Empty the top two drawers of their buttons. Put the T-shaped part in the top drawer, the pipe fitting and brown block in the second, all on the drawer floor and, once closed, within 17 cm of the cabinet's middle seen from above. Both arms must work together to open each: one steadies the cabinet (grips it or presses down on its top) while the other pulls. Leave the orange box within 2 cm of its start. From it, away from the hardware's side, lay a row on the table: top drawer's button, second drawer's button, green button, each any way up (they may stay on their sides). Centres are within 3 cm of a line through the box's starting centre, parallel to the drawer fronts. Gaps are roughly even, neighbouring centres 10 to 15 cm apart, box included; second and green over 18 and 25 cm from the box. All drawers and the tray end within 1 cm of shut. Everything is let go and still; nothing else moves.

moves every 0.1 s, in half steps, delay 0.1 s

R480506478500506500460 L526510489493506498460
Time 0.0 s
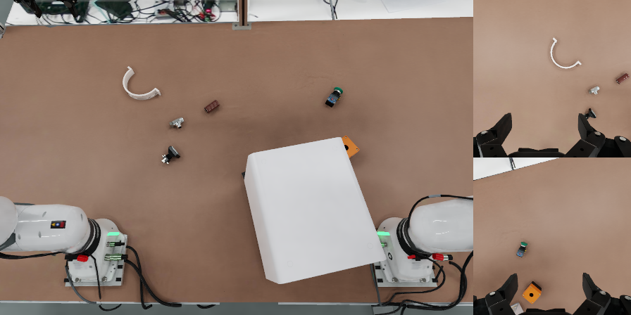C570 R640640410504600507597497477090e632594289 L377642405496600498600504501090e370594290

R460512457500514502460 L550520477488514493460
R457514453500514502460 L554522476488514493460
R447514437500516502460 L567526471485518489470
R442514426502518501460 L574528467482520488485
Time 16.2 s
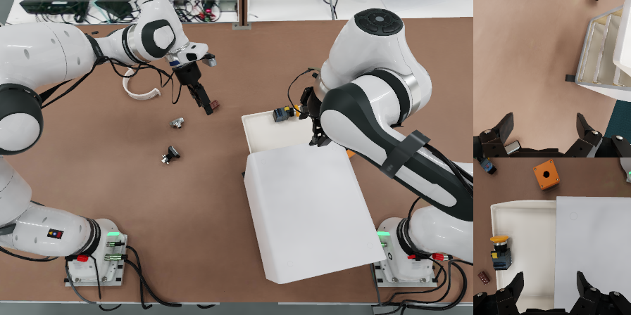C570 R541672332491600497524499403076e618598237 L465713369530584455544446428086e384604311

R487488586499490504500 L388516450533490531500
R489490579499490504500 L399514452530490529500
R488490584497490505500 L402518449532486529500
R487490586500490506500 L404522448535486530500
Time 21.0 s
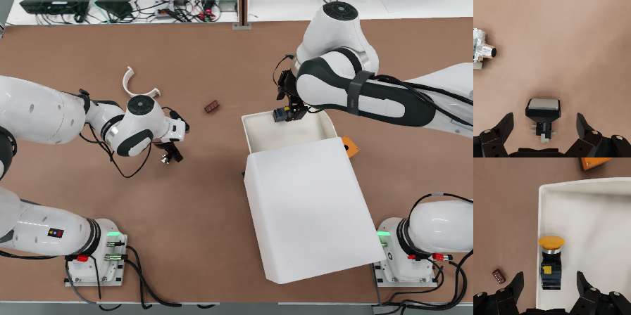C570 R531694359483598495528500404076e616593273 L430753349500600500566500425086e381596296

R495522495 L503518512
R495522495 L503520512
R495522495 L502520510
R495520495 L504518509
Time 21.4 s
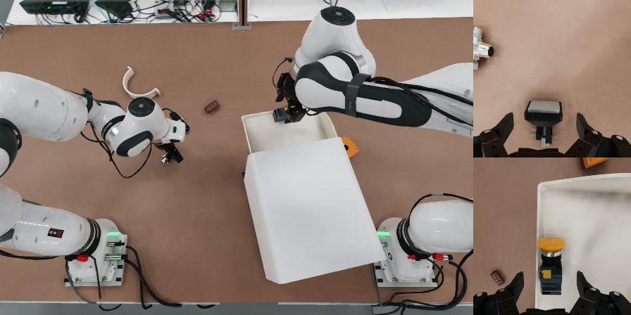C570 R531698359483598495528500404076e616593275 L430756350501600500566500425086e382598299

R495514495 L504512509
R497510497 L506508509
R497506497 L506504509
R497504497 L506502509
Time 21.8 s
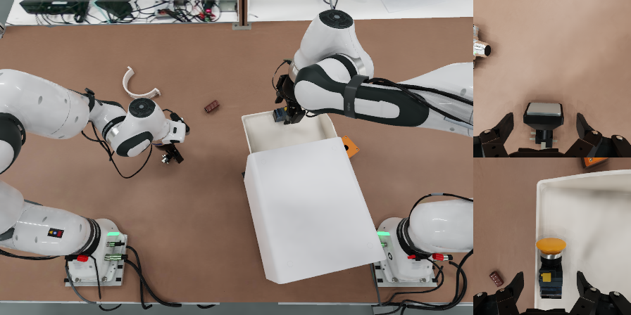C570 R530699359483598495528500404076e616593276 L430757350501600500566499425086e382599301

R497504497 L504500509
R497504497 L504500509
R497504495 L504502507
R497504495 L503502503
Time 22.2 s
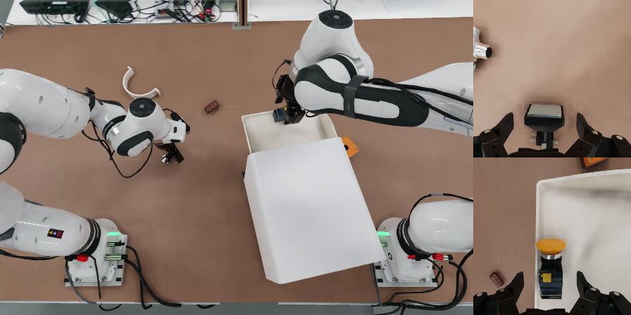C570 R530699359483598495527500404076e616593276 L430757350501600500566500425086e382599301

L503502503
L503502503
L501502504
L501502504
L501502504
L501502504
L503500503
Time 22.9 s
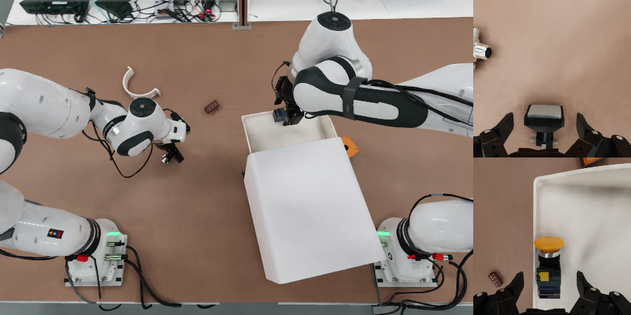C570 R530699358483598495527500404076e616593276 L430757350501600500566500425086e382599302

hold
hold
hold
hold
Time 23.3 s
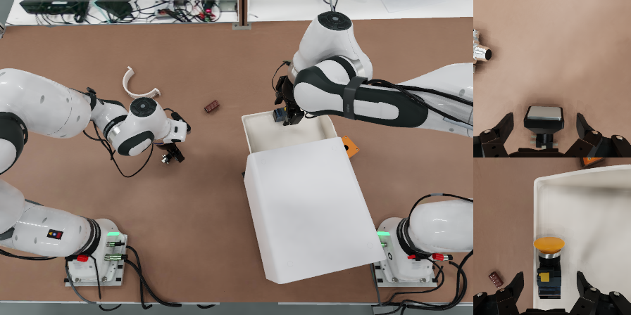C570 R530699359483598495527500404076e616593276 L431757351501600500566500425086e382599302

hold
hold
hold
R500500500500500498471 L498500499499498502479
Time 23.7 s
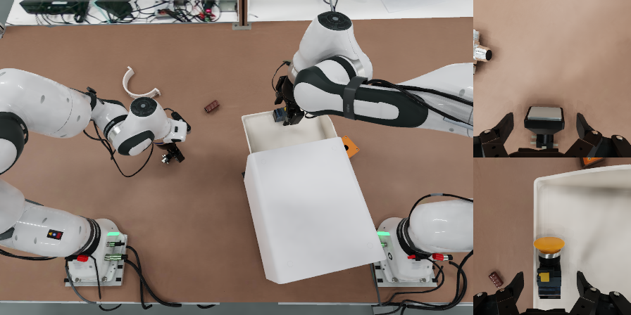C570 R530699359483598495527500404076e616593276 L431757351501600500566500425086e382599302

R500500500500500498471 L498502500499498502479
R500500500500500500462 L500502500500500500469
R500500500500500500478 L500502500500500500484
R500498500500500500460 L500502500500500500460
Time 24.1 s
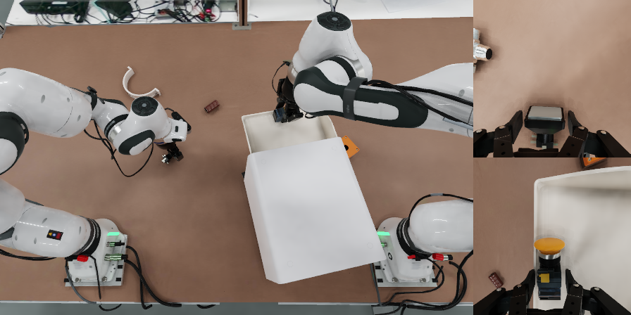C570 R530700359483599495527500404037e616593276 L431757351500600500567500425056e383599302

R500498500500500500463 L500500500500500500460
R500500500500500500464 L500500500500500500460
R500500500500500500468 L500500500500500500460
R500500500500500500468 L500500500500500500460
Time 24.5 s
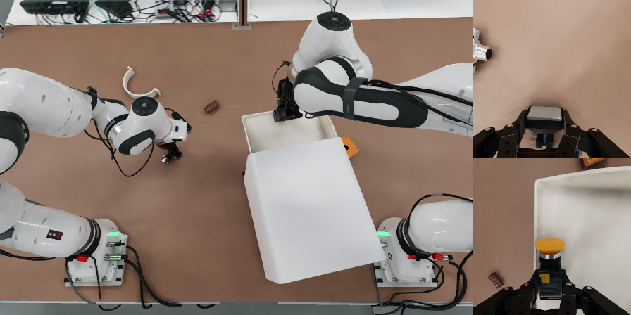C570 R530700359483599495527500404032e616593276 L431758351500600500567500425052e383599302

R500500500500500500468 L500500500500500500460
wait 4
R504470501 L500470500
R509442502 L500440500
R530402503 L510396499
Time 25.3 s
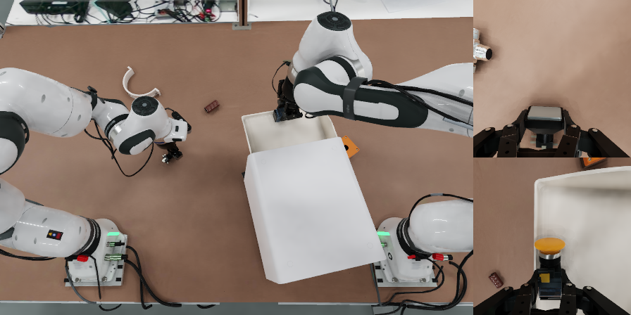C570 R530699359483598495527500404032e616593275 L431757351500600499567499426052e383599301

R551370497 L515356500
R571378488 L522352498506508500490
R581400477499498504490 L528364497506510500490
R585426470 L537386493506510500490
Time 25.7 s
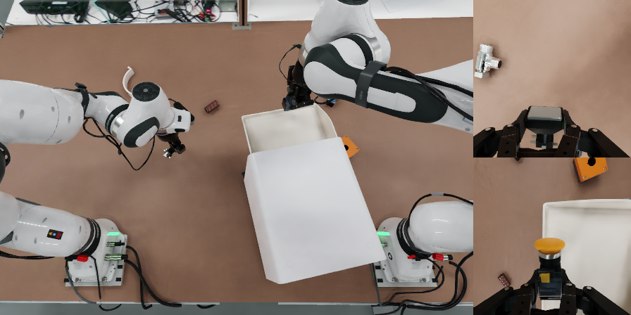C570 R539684362486599496525500403032e617593268 L437739352499600499567500426052e381594288

R564452469500498506490 L532422490501508498490
R566466467500498506490 L543434489501508496490
R570472466498496507490 L549436490499508496490
R582470465498496507490 L557428489499510496490
